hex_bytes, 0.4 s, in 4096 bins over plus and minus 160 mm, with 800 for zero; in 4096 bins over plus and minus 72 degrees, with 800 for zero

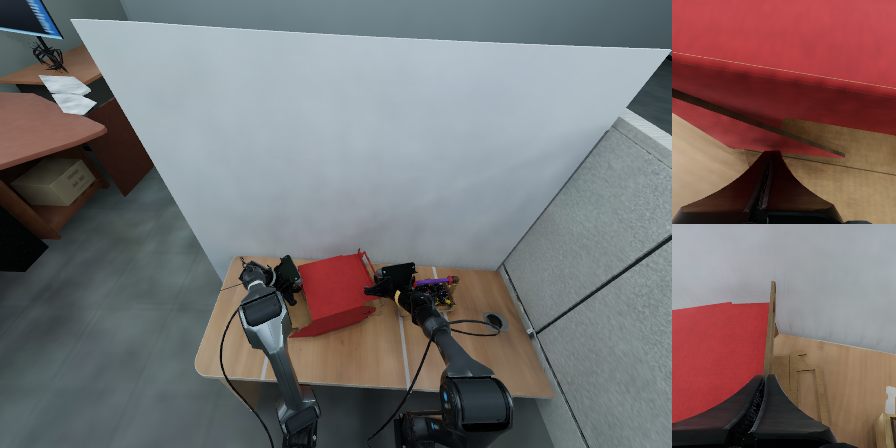R 156 760 486, -36 54 76, 93 18 31, 2. L -115 886 514, 53 81 23, 46 -5 -88, 0. Camera 924, 2 72 69, 100 -3 0

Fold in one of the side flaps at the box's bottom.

8028177FF800800800FFF88981F85C7DB829803FFF
